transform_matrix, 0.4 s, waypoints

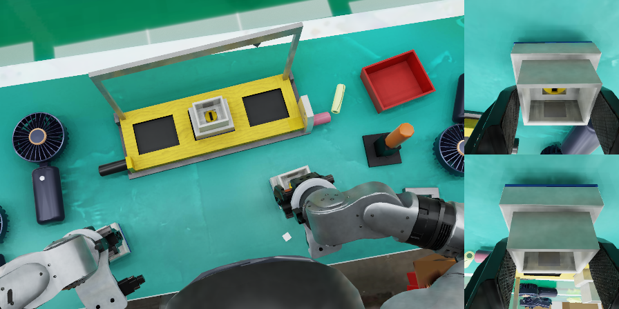R 206 -105 43, 42 7 -90, -16 99 0, 50. L 160 211 42, 16 5 -99, -28 96 0, 49. Camera 98 16 731, 24 -4 -97, -17 -99 0
right matrix: -0.891 -0.162 0.424 0.206 -0.147 0.987 0.069 -0.105 -0.430 -0.001 -0.903 0.043; gripper: 0.050
left matrix: -0.946 -0.279 0.165 0.160 -0.276 0.960 0.045 0.211 -0.171 -0.002 -0.985 0.042; gripper: 0.049

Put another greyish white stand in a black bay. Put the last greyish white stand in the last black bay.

right matrix: -0.896 -0.163 0.414 0.222 -0.145 0.987 0.075 -0.103 -0.420 0.007 -0.907 0.078; gripper: 0.007
left matrix: -0.947 -0.280 0.158 0.169 -0.275 0.960 0.051 0.204 -0.166 0.005 -0.986 0.077; gripper: 0.008
